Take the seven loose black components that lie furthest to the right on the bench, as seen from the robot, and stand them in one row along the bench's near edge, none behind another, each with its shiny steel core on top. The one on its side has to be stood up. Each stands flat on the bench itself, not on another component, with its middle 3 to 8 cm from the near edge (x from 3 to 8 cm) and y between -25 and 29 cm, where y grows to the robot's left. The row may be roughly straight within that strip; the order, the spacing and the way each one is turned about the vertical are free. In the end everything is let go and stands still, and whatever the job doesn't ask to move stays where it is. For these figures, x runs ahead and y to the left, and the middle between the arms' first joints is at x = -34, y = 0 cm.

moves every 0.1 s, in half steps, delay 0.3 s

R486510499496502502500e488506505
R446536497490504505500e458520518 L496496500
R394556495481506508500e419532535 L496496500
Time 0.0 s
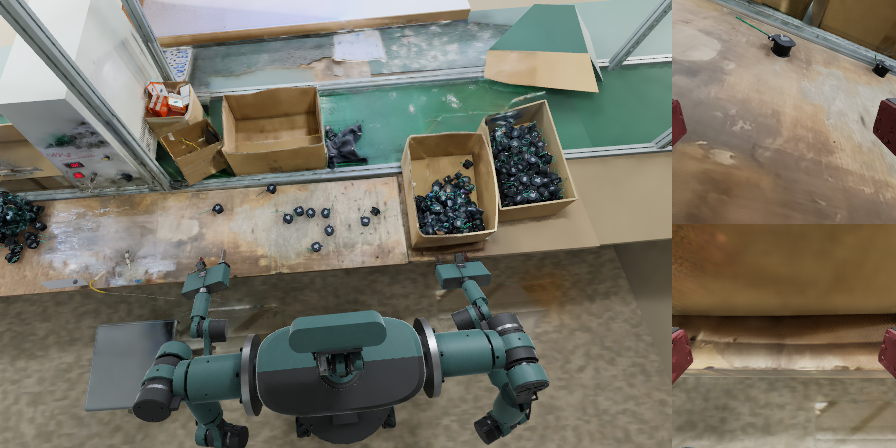C566 R591795349494563578600500508086e608778228 L383793351493537593593469520086e405783214

R348552495477508510500e385538554
R319522498481508510500e366530567
R313484502487506507500e361516570
R331452501494506503500e374502567
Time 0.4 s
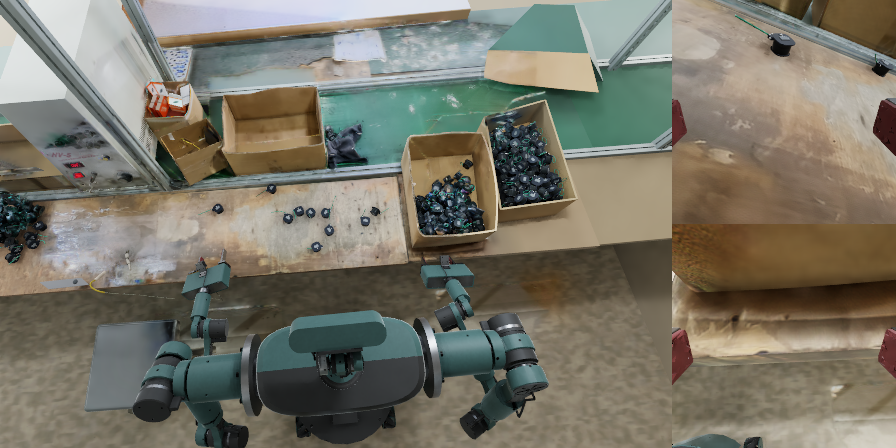C566 R572805348494572569600506502086e596781234 L383793351493537593593469520086e405783214

R367438500e399492553
R422450501504502500500e439490533
R472478502e479496512
R496496500
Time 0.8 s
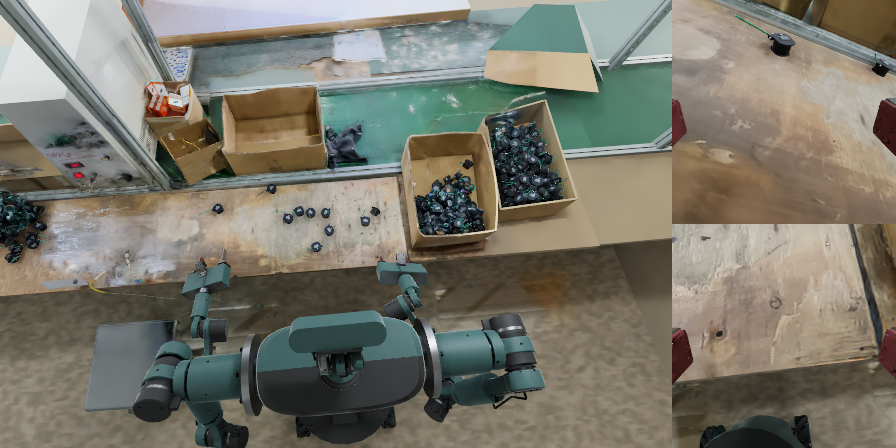C566 R537798348494576565599510497086e573784245 L383793351492537592593469520086e405783214

hold
hold
hold
R495502508e497502512
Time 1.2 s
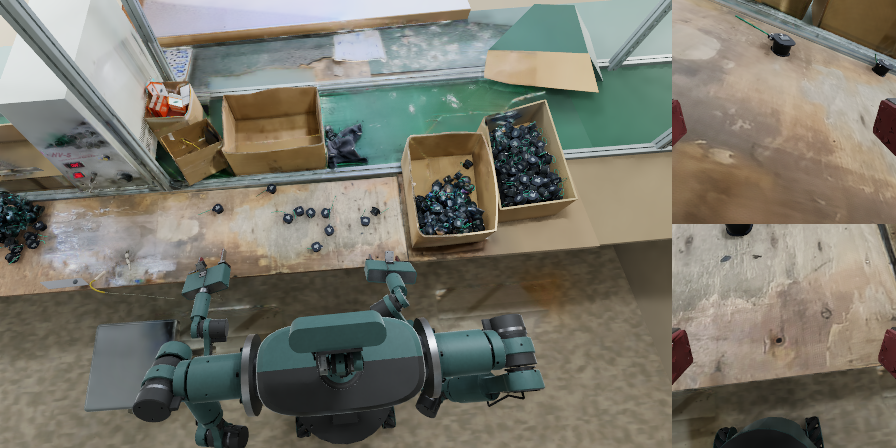C566 R533795348494575566599511496086e566783250 L383793351492537592593469520086e405783214

R481506528500500496500e491504535
R465510557503500494500e482506565
R455512580503500492500e476504588
R452510592503502492500e473498602
R455504598503504492500e472488608
R461498597503504492500e473482604
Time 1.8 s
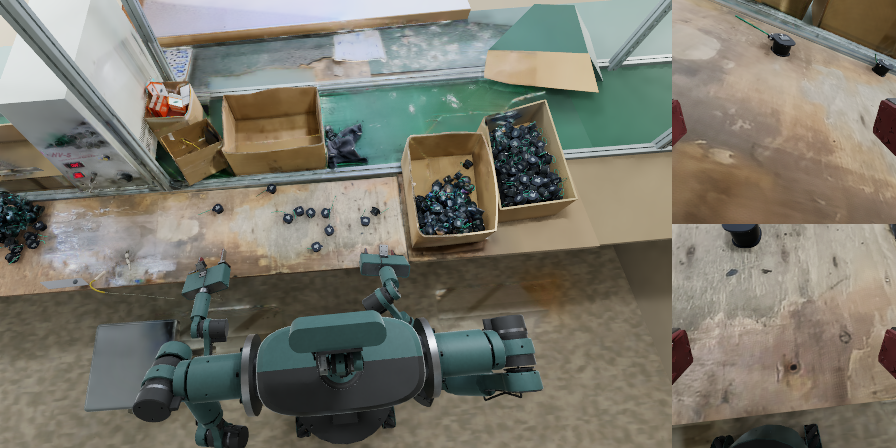C566 R527798358498575566600506496086e564783261 L383793351492537592593469520086e405783214

R470492586501504494500e476476592
R480492567500504496500e482478571
R488492541502504496500e488484543
R496496518e494492518
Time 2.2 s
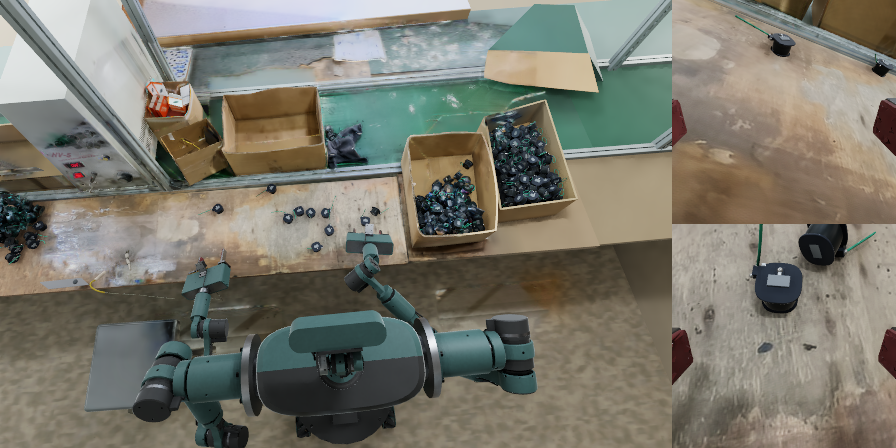C566 R518798379504574567600501492086e558780281 L383793351492537592593469520086e405783214

hold
hold
hold
hold
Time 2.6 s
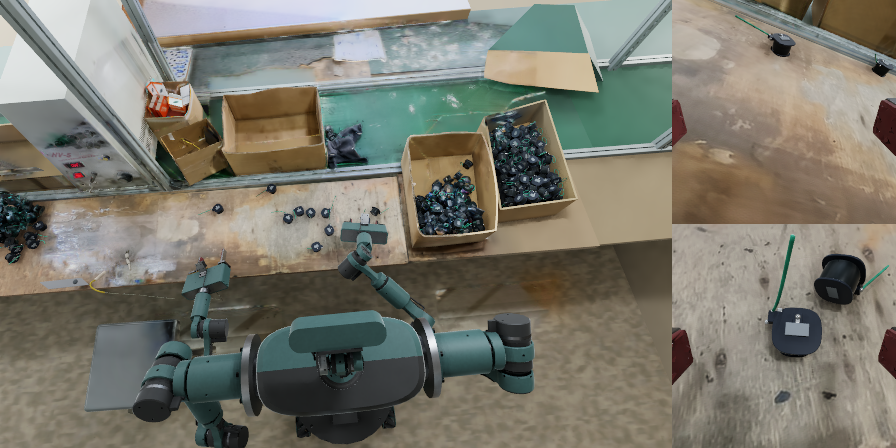C566 R517797383506574567600500491086e557778287 L383793351492537592593469520086e405783214

R502512502500500500472
R505522507500500500472
R509526509498500500485
R509526509
R509526509
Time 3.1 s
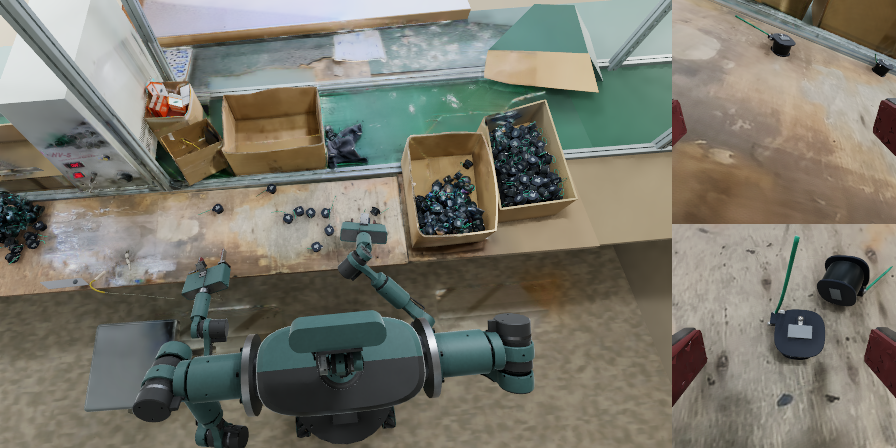C566 R517799384506573568600500491062e557779287 L383793351492537592593469520086e405783214

R505516507
R503514510
R503518516
R503520516
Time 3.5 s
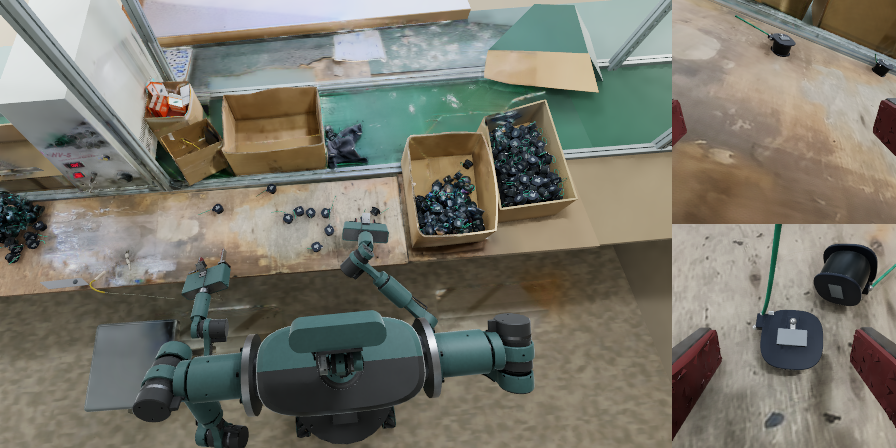C566 R519804386506574567600500491059e559779287 L383793351492537592593469520086e405783214

R501516514500500500493
R501512510500500500493
R501506506500500500460
R502502502500500500460
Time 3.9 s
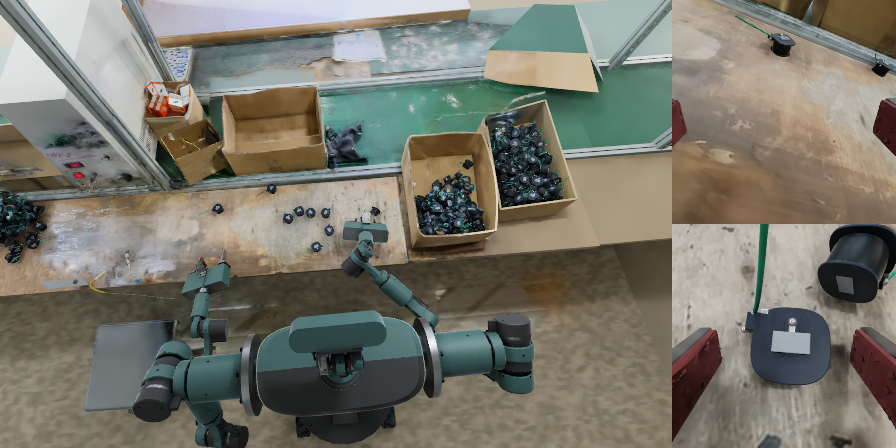C566 R519808388506574567600500491055e560780288 L383793351492537592593469520086e405783214

R500500500502500500473
R500500500500500500475
R500500500500500500475
R500500500500500500475
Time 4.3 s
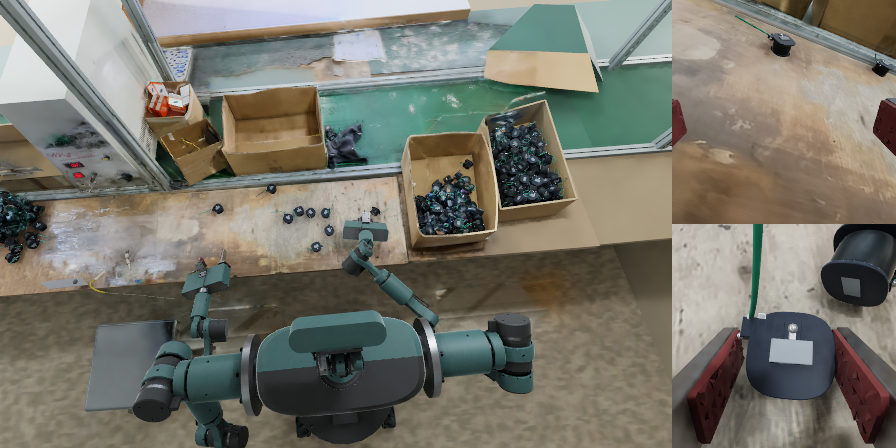C566 R519808389505574567600501491038e560780289 L383793351492537592593469520086e405783214

R499472490
R500442480
R495430461502486500490
R495432445500474500490
R499464464500484502490
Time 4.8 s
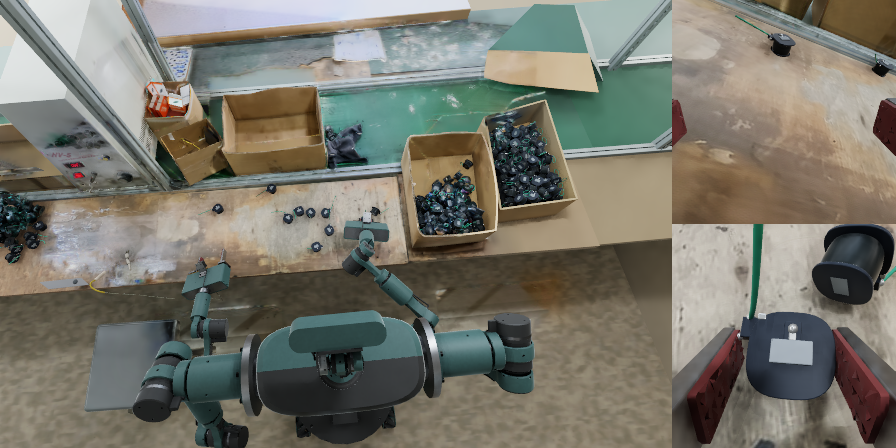C566 R520803387506575566600500491038e560780288 L383793351492537592593469520086e405783214

R499492492
hold
hold
hold
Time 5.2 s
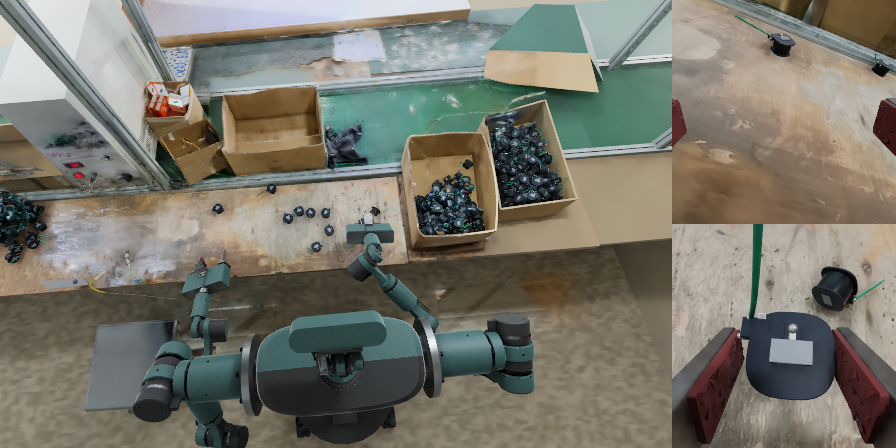C566 R519793381498574568600501503038e561781285 L383793351492537592593469520086e405783214

R503512484500492498490e521510490
R501538438502472498490e574534458
R494560389500456500490e614544432
R491554393496460500490e598530438
R499526448498482500490e545510472
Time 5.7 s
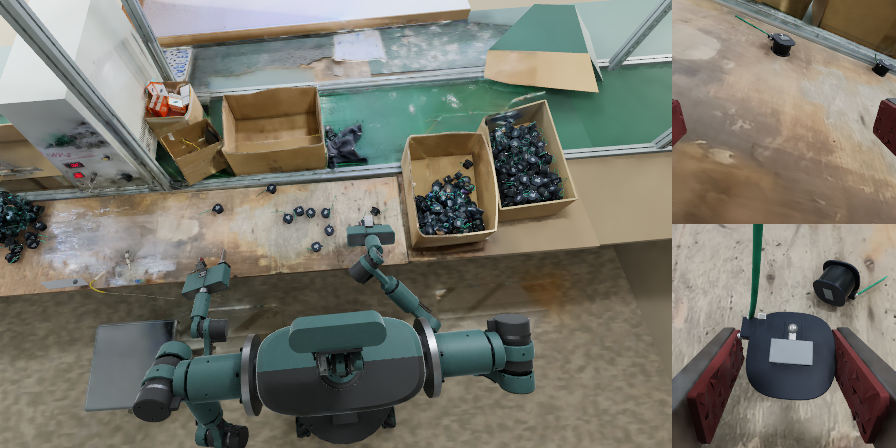C566 R519797375492573568599500512038e566783282 L383793351492537592593469520086e405783214

R501504490
hold
hold
hold
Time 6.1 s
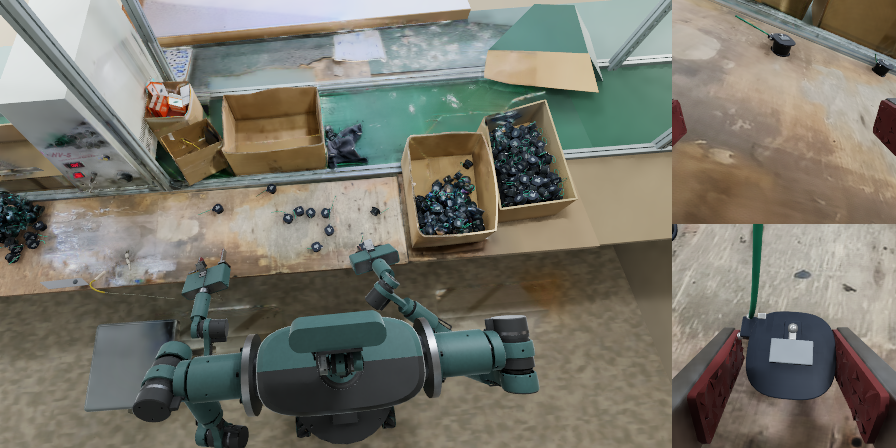C566 R518804361480574564596501529038e580788273 L383793351492537592593469520086e405783214

R500514498
R500524500
R500522500
R500514500
R500510500
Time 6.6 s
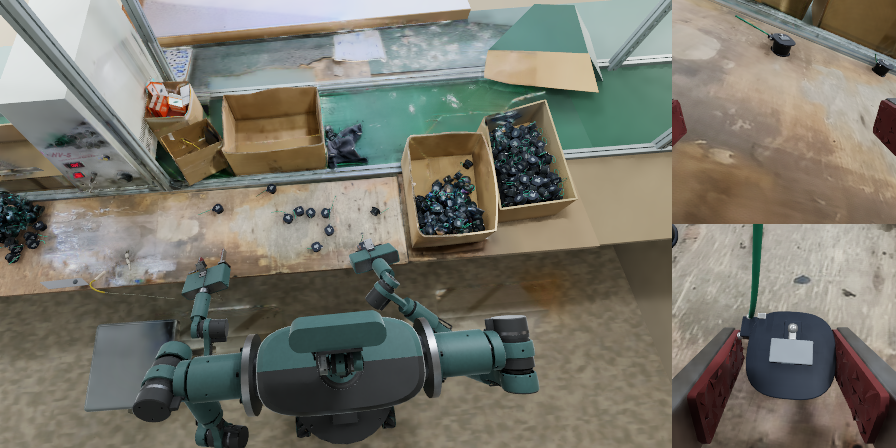C566 R518806362480574565596501529038e580788273 L383793351492537592593469520086e405783214

R500506500500500498521
R500502500500500498521
R500500500500500500513
hold
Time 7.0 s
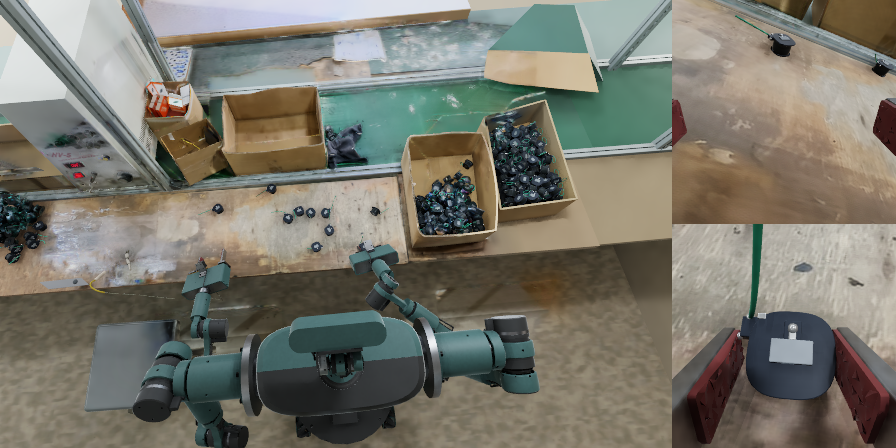C566 R518808362480574565596500529051e581788273 L383793351492537592593469520086e405783214

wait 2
R503466492
R505432484
R507426509
R509434537
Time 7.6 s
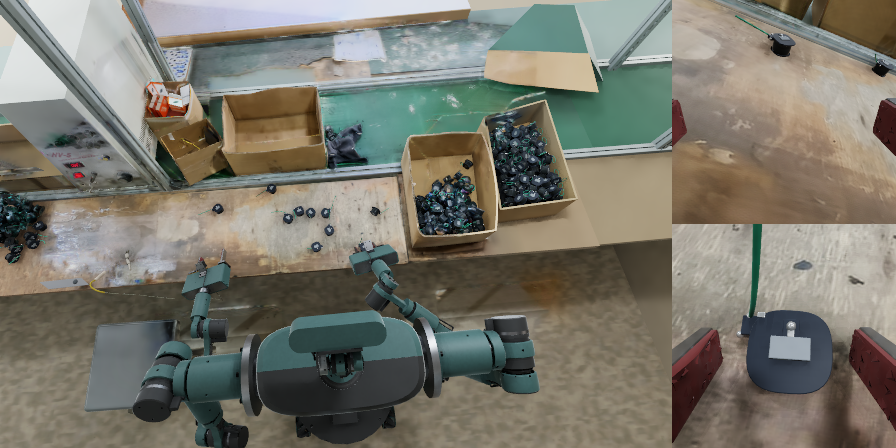C566 R519804360481575564596500529058e579787275 L383793351492537592593469520086e405783214

R506464527
R499490508
hold
hold
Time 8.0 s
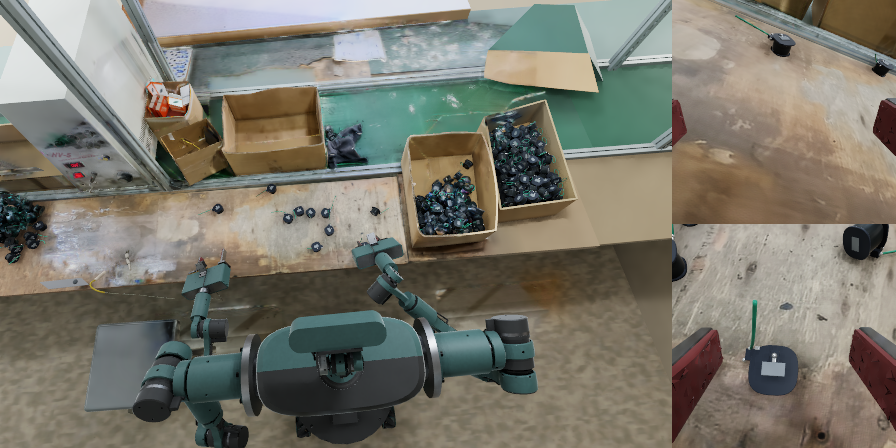C566 R520792365481573565596500529058e576786279 L383793351492537592593469520086e405783214

hold
R490500503500496500500e501500506
R463498511504486500500e502496520
R428500520508474501500e507494539
R399504525510464501500e509488557
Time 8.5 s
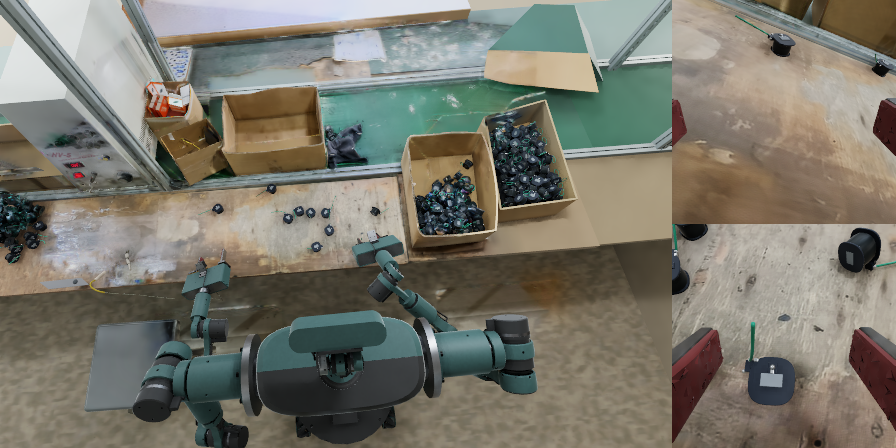C566 R519794365480574564596500530058e576786282 L383793351492537592593469520086e405783214

R385508528510456501500e512482571
R381514528510454501500e513474581
R389522528508456503500e515468586
R407526534506460503500e517460586
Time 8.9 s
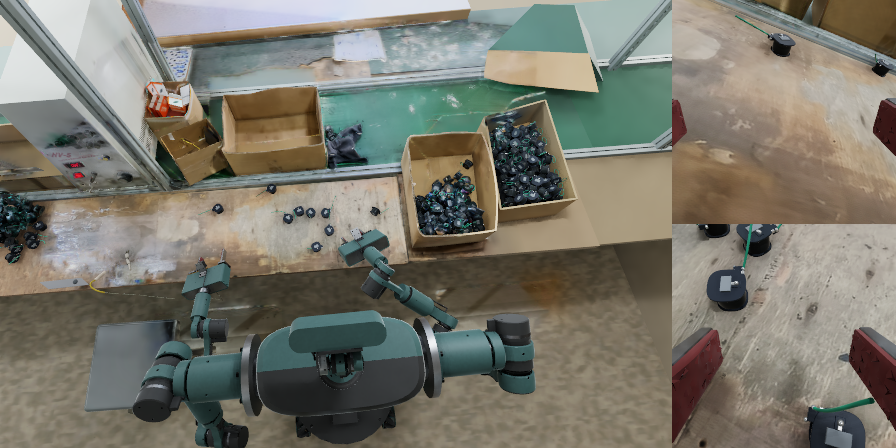C566 R495795370460569560582498557058e578782294 L383793351492537592593469520086e405783214

R428524544504468504500e517454586
R449518554501476506500e515450580
R469512561501482506500e514450571
R484504567501488506500e513452561
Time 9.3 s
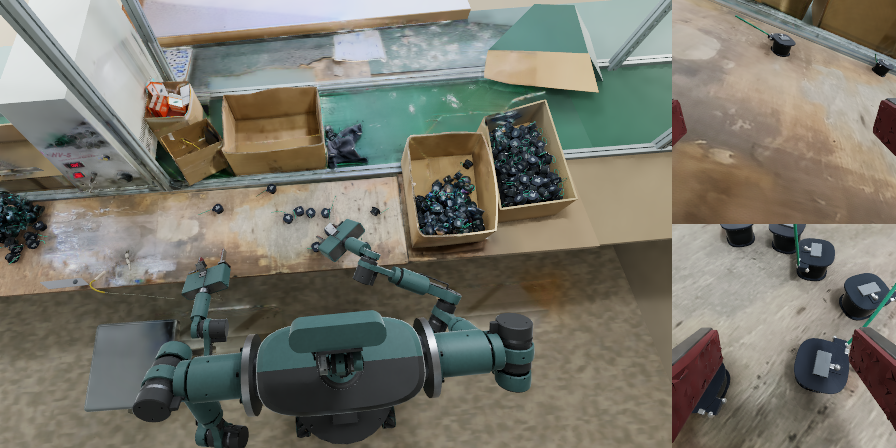C566 R477799376444566550565498576058e580775309 L383793351492537592593469520086e405783214

R496496566501494506500e512456549
R499492552501498506500e509466537
R501494532e504480520
R503498514e501494506
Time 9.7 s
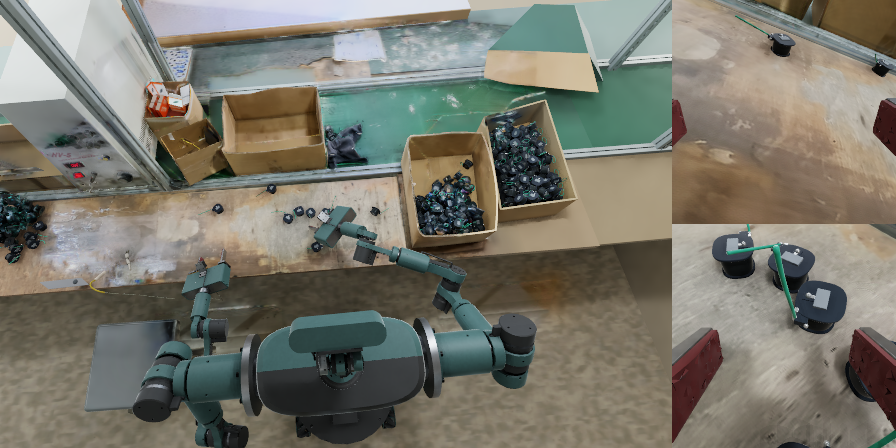C566 R472800389436562545557500582058e583767321 L383793351492537592593469520086e405783214

hold
hold
hold
hold
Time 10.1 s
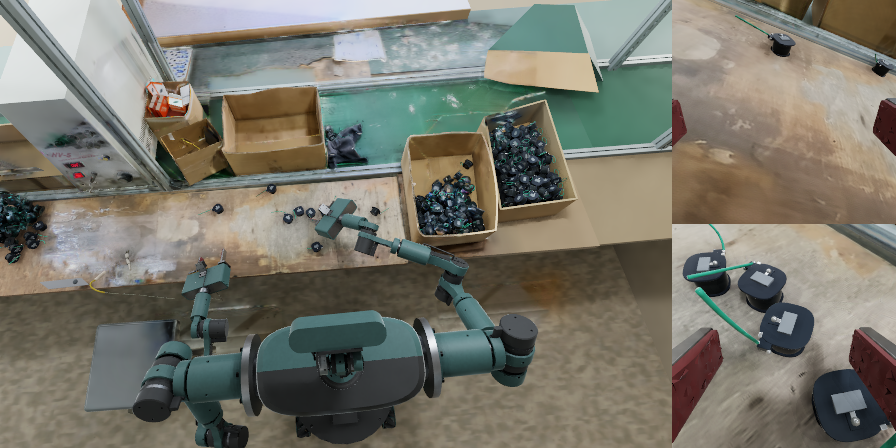C566 R473800393435561545557500582058e583763325 L383793351492537592593469520086e405783214

R494508503
R487518509
R485520511
R485520511e496476522
R487516509e502470526
R489514513
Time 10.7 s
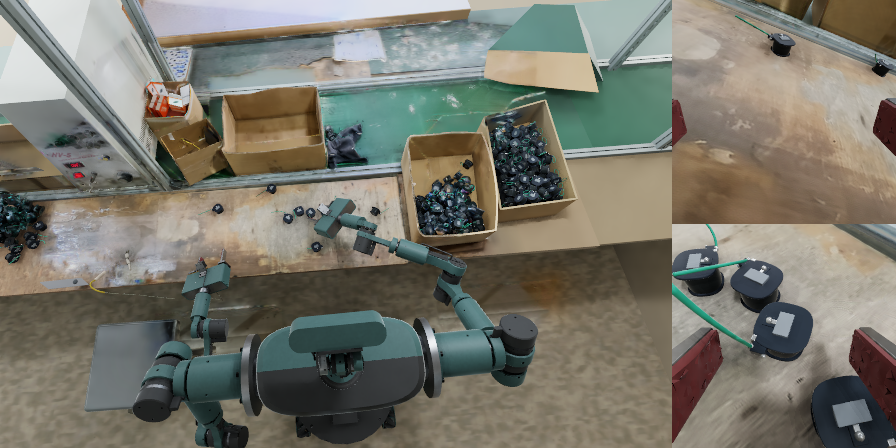C566 R471803395435561545557500582058e582762326 L383793351492537592593469520086e405783214

R485516513
R481516510
R485512509502500502494e489478515
R489508507502500502494e494476518
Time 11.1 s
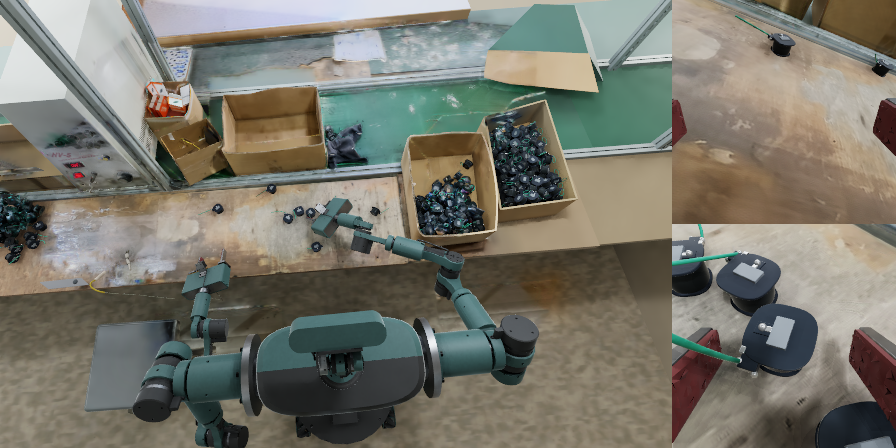C566 R467807397435561545557500582058e579758329 L383793351492537592593469520086e405783214

R497504506502500498460
R500500502500500500460
R500500500500500500473
R500500500500500500476
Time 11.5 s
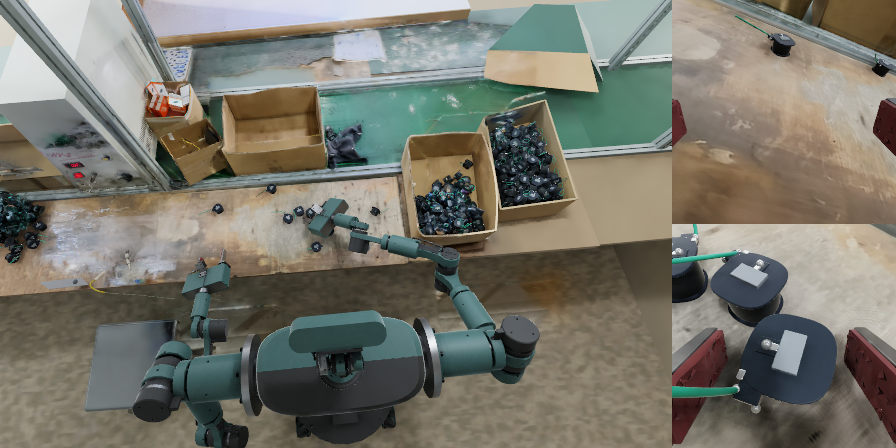C566 R466809399435561545557500582039e577755330 L383793351492537592593469520086e405783214

R500500500500500500476
R500500500500500500476
R507470493
R513442485
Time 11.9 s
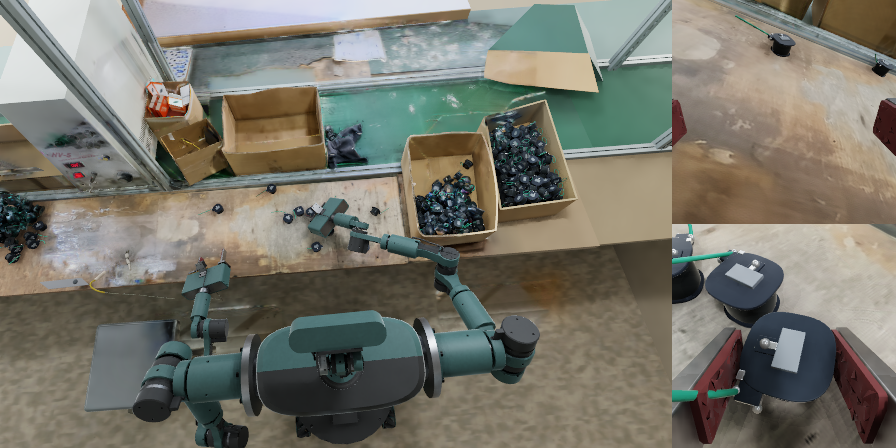C566 R466808398435561545557500582037e579755331 L383793351492537592593469520086e405783214

R526432474500506500490
R538432461500512500490
R524460476500508500490
R508492495
hold
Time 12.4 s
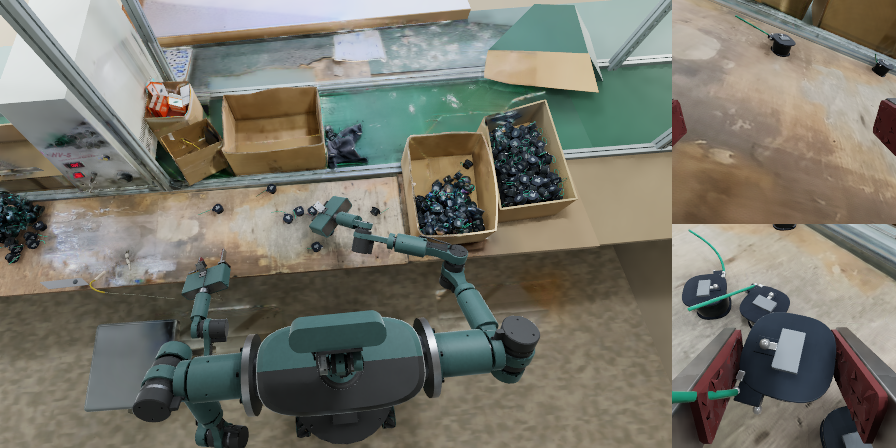C566 R470794393437560548561500580037e583755332 L383793351492537592593469520086e405783214

hold
hold
hold
R501504488e505510492
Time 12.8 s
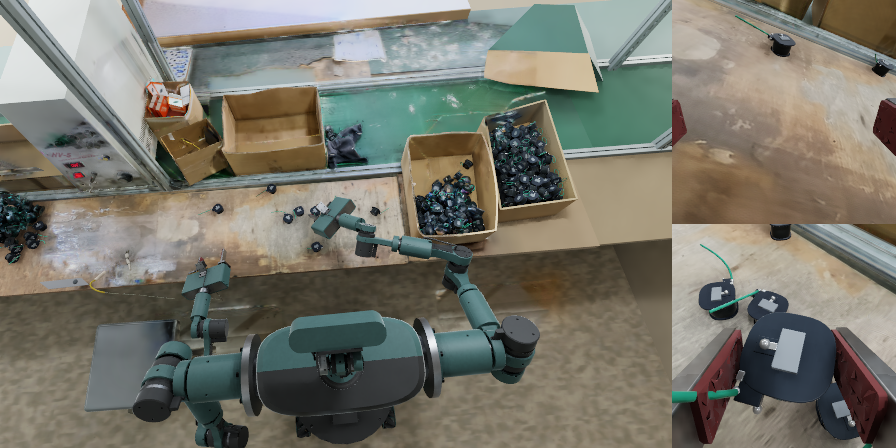C566 R471793392437561549561500579037e587758330 L383793351492537592593469520086e405783214

R510518459500498500490e514532475
R523530426498496500490e526560450
R538532407e537578425
R555522402498504500490e542582405
R574512410498510502490e546578392
R589502425500514502490e548568388
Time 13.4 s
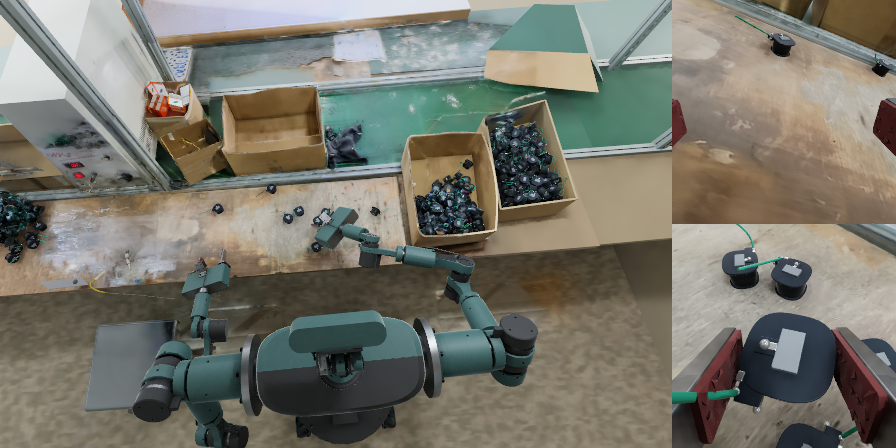C566 R478799376437561548560500580037e592768318 L383793351492537592593469520086e405783214

R593496444500516500490e541552395
R580494461500516498490e532534414
R552496478500510498490e519518447
R519498492e508506479
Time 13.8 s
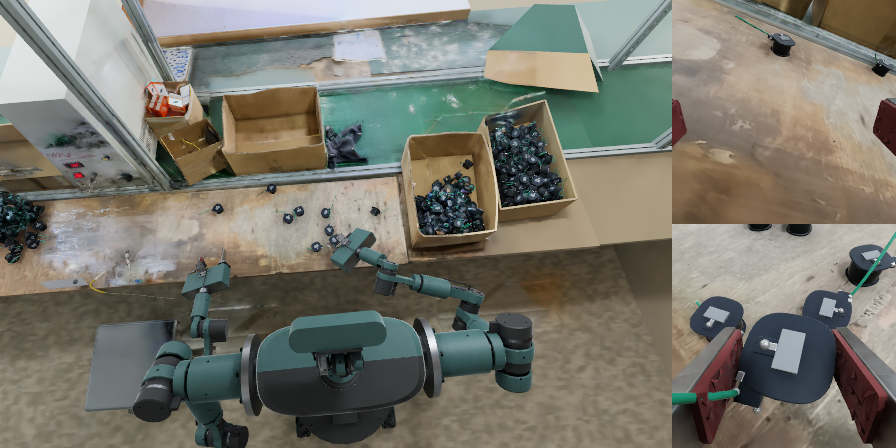C566 R495799362442561554568500573037e600781300 L383793351492537592593469520086e405783214

R504500498
hold
hold
hold
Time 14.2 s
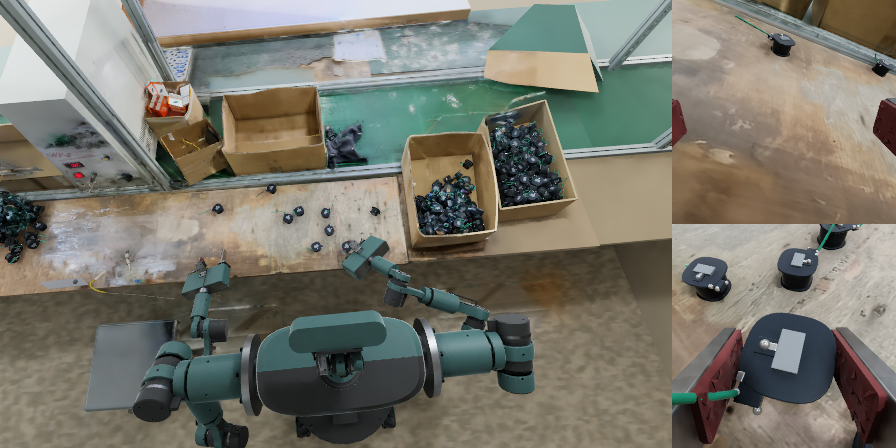C566 R500799360444562555570500571037e602784292 L383793351492537592593469520086e405783214

hold
R500512500
R500524500
R500528502
R500530500502502502490
R500530500e514498497
R500530498e514496505
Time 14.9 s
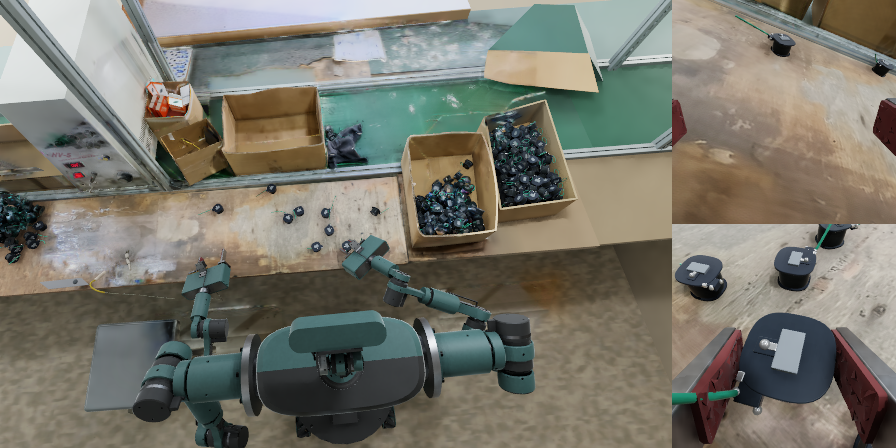C566 R500802361443561556570500571037e603784291 L383793351492537592593469520086e405783214

R502516500
R500508500
R500508500
R500506500500500500522
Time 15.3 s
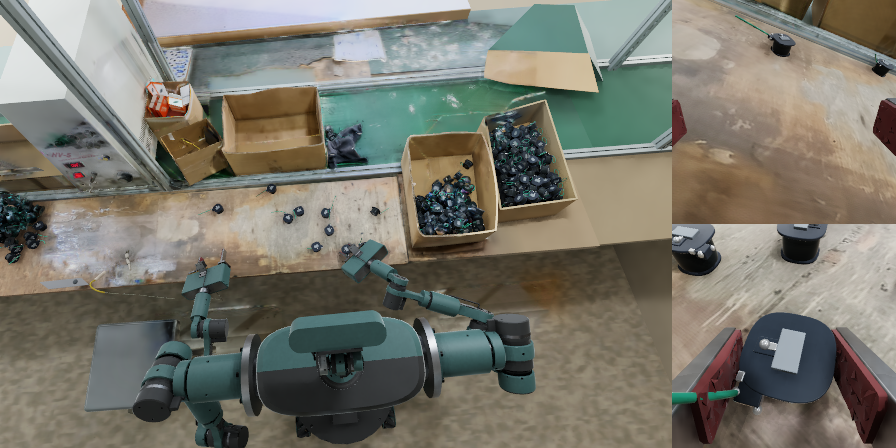C566 R500808360444561556571500571037e605784290 L383793351492537592593469520086e405783214

R500502500500500500522
R500500500500500500514
hold
hold
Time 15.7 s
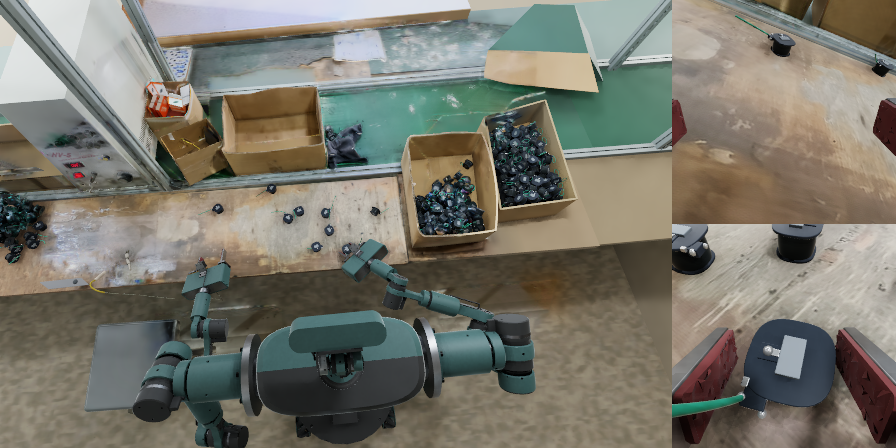C566 R500808360443560557571500571058e606784290 L383793351492537592593469520086e405783214

hold
R507466493
R513432487
R519426508
R525436530
R518466524
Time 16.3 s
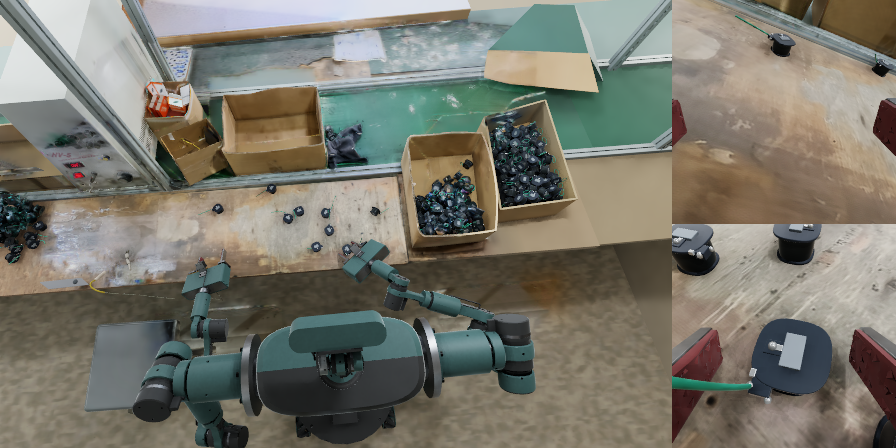C566 R502800359444560556571500571058e606783293 L383793351492537592593469520086e405783214

R505490507e505492514
hold
hold
hold
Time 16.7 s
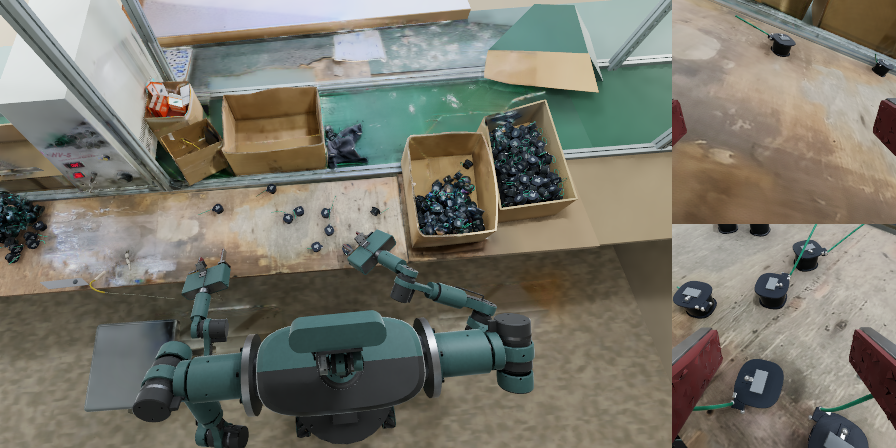C566 R505794362444560557571500571058e607781297 L383793351492537592593469520086e405783214

hold
R505502512496506500500e493498509
R520508548490520499500e480494524
R538512590480538498500e464488541
R556514617472554500500e449480558
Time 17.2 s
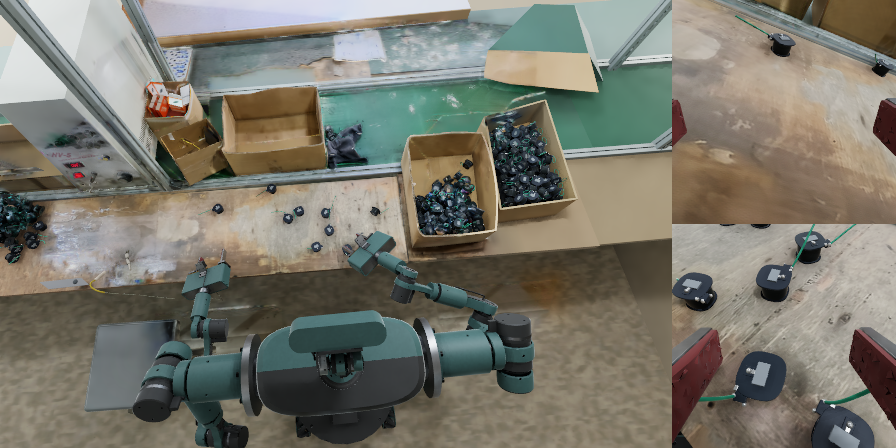C566 R506794365446562557574502568058e605780300 L383793351492537592593469520086e405783214

R567508624466568503500e438470567
R572502613459576508500e429460572
R565496588455578510500e425452572
R553492559453576510500e424444570
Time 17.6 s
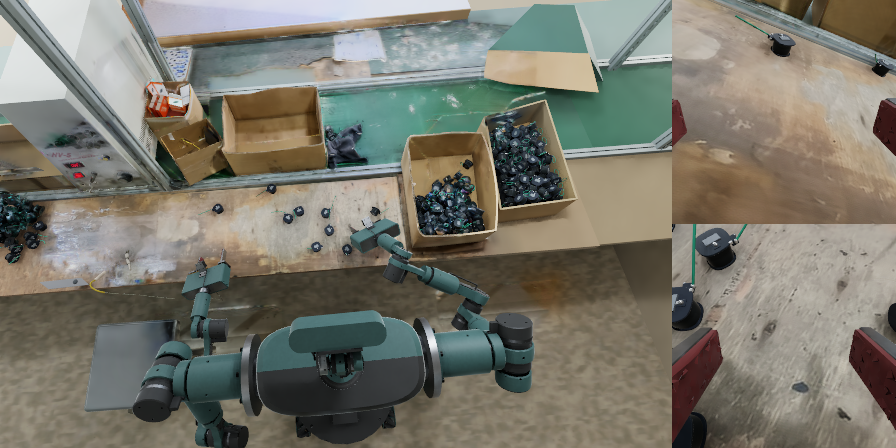C566 R517797386468573560593512535058e597776309 L383793351492537592593469520086e405783214

R536486527453570510500e428440562
R518482502455560510500e435442551
R505482484461548507500e444448539
R498484480470534503500e458458526
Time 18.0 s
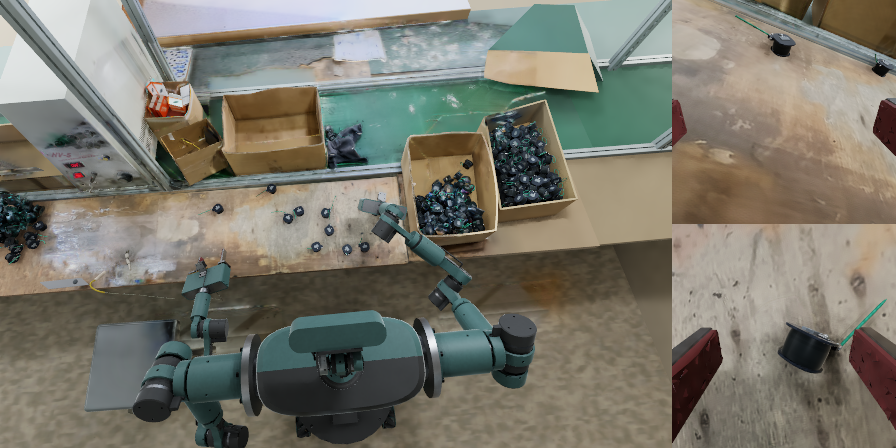C566 R529797399492591542594521472058e583766322 L383793351492537592593469520086e405783214

R495488486482520500500e473474516
R497494494494508499500e490490505
hold
hold
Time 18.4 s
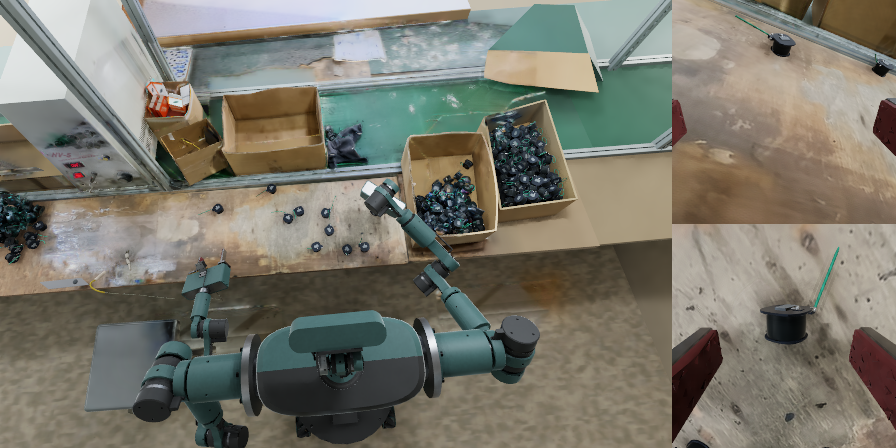C566 R530794396498598521582514444058e573758329 L383793351492537592593469520086e405783214

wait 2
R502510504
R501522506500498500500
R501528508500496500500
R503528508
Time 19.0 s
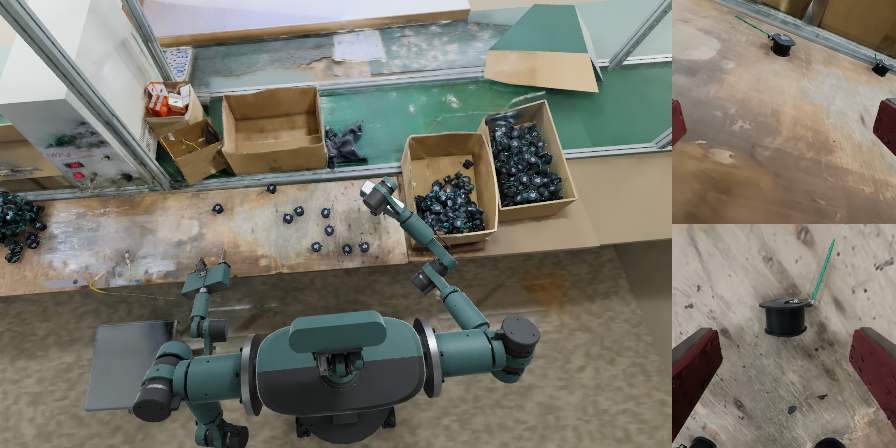C566 R529794396498598522581514444058e573757329 L383793351492537592593469520086e405783214

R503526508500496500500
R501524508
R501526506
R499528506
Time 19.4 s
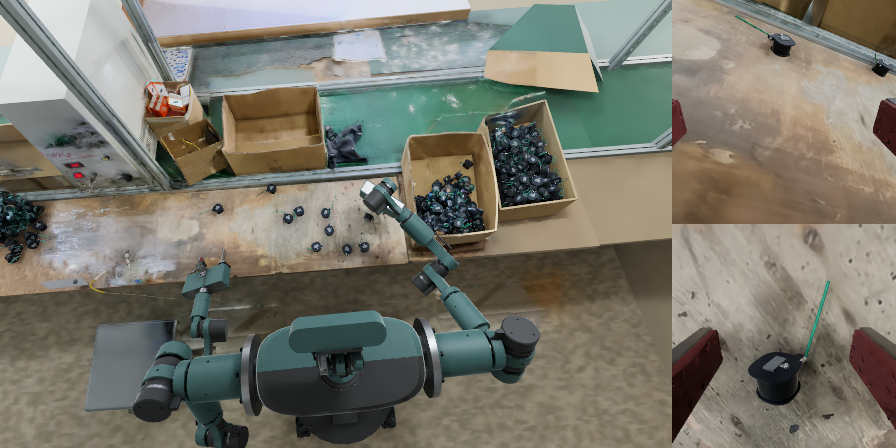C566 R530800398497598522583515446058e573758328 L383793351492537592593469520086e405783214

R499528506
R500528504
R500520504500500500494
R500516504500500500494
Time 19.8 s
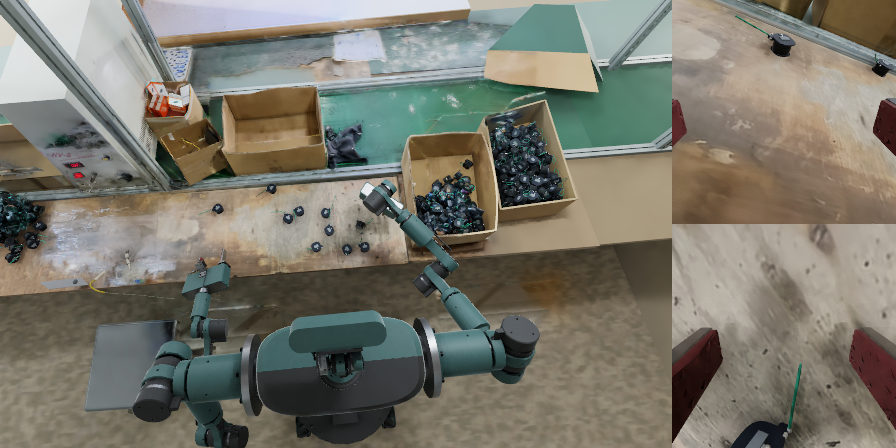C566 R530805399497598521583515446058e573759328 L383793351492537592593469520086e405783214

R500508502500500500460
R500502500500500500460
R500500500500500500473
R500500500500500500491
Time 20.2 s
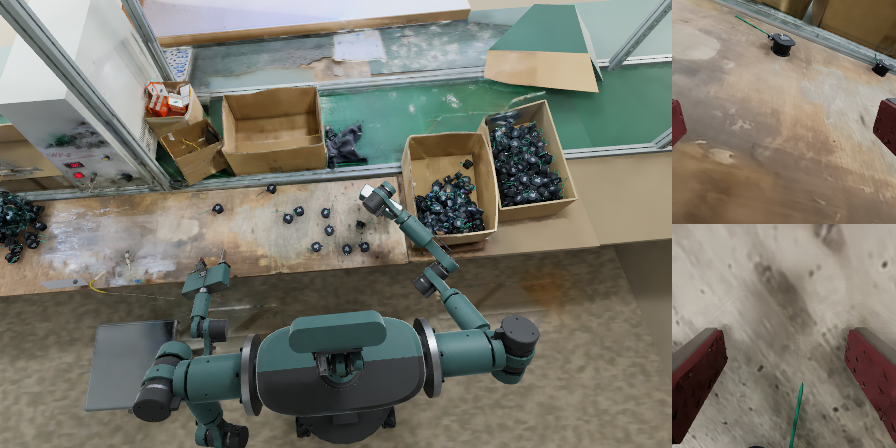C566 R530808400497598521583515446030e574759327 L383793351492537592593469520086e405783214

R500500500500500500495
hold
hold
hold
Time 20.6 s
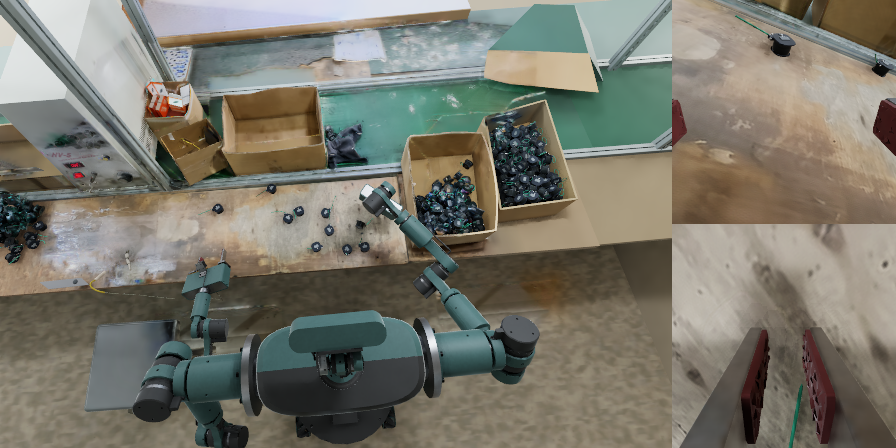C566 R530808400497598521583515446013e574759327 L383793351492537592593469520086e405783214

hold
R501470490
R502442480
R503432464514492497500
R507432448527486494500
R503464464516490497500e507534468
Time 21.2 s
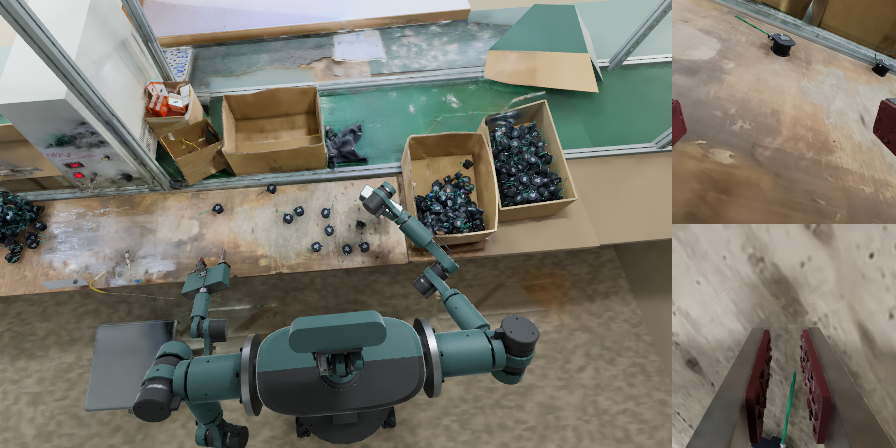C566 R530804397497598521583514446013e574761326 L383793351492537592593469520086e405783214

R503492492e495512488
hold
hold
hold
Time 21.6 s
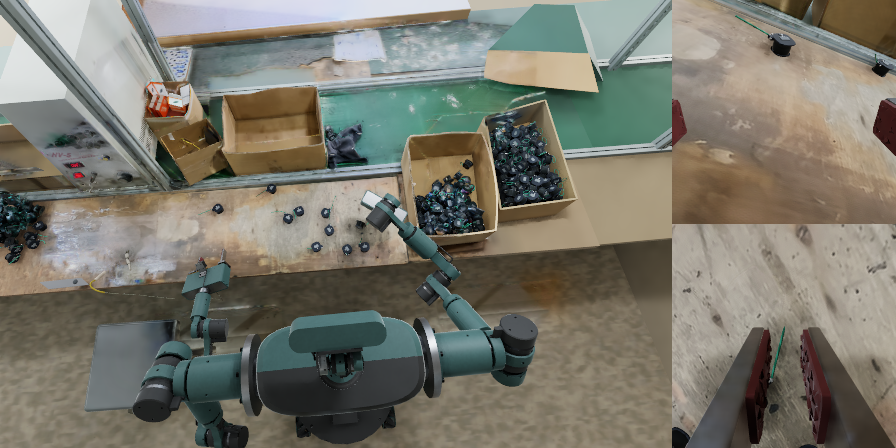C566 R531794391497594533587518454013e576765323 L383793351492537592593469520086e405783214

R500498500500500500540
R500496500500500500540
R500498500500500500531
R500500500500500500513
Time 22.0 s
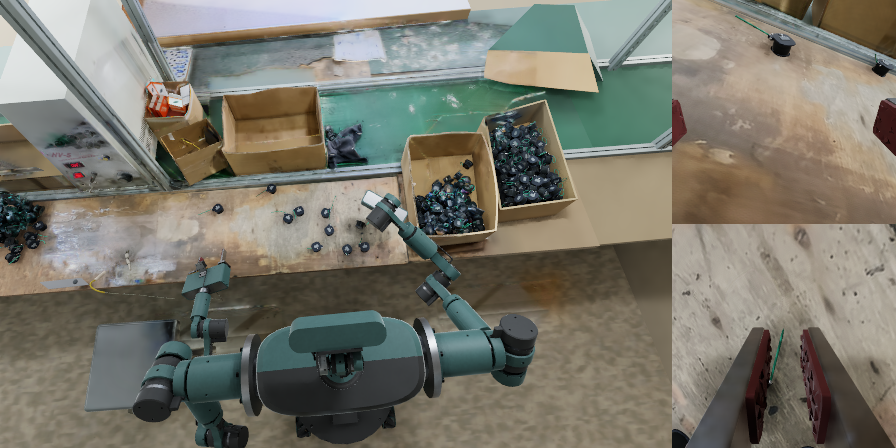C566 R531794391498595533587518453027e576765323 L383793351492537592593469520086e405783214

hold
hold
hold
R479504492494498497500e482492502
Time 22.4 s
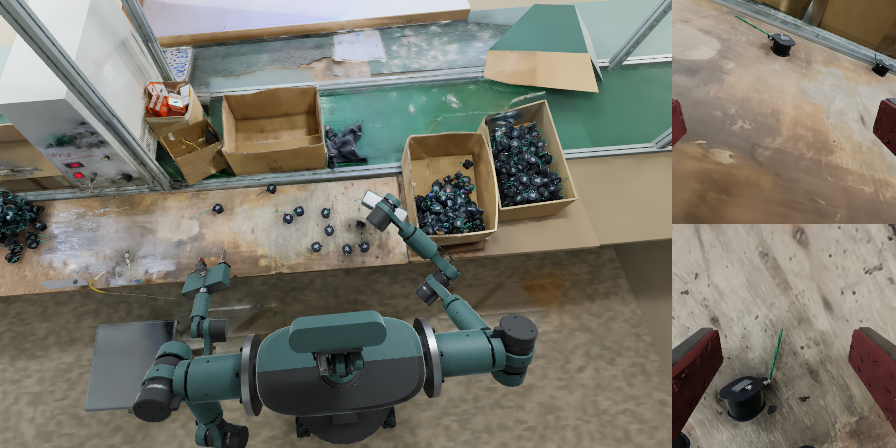C566 R531794391498595532587518453058e575764323 L383793351492537592593469520086e405783214

R434512472482494494500e443472509
R404512455474490494500e419458509
R421506459480492494500e433464504
R464502479492496497500e470484501
R492500495
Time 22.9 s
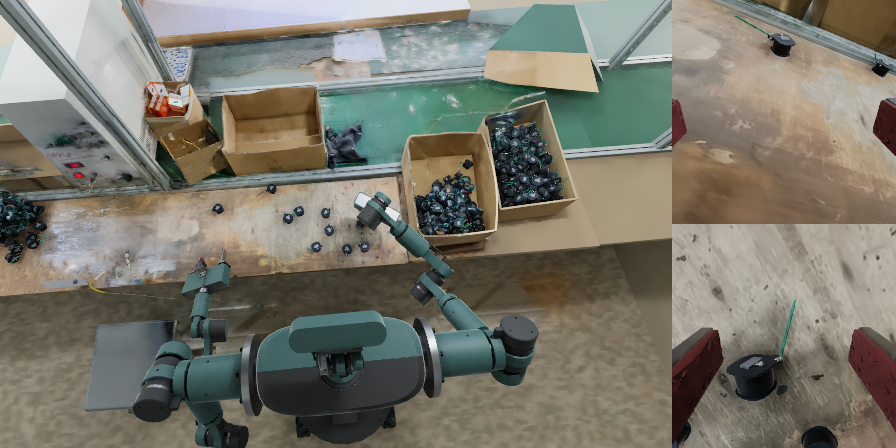C566 R518797384500598519589509456058e567761323 L383793351492537592593469520086e405783214

hold
hold
hold
R500512504500498500500
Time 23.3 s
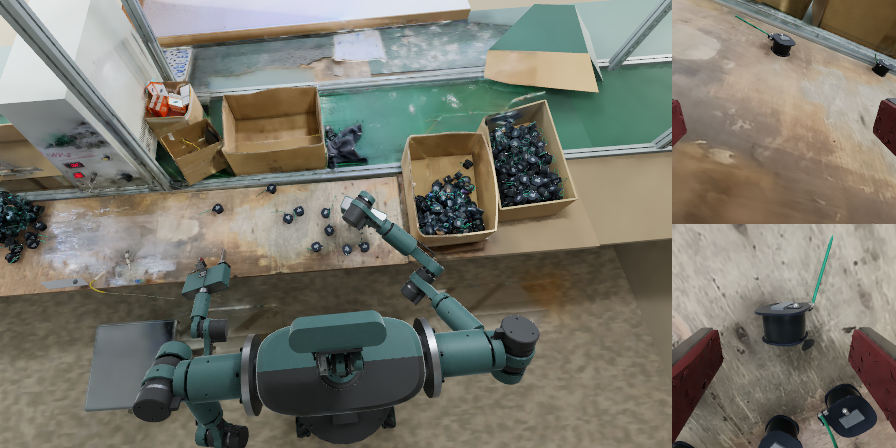C566 R515797383500598517590507457058e562758324 L383793351492537592593469520086e405783214

R499524506500494500500
R501528506500494500500
R501526508500494500500
R501518506
R502518504
R500524504
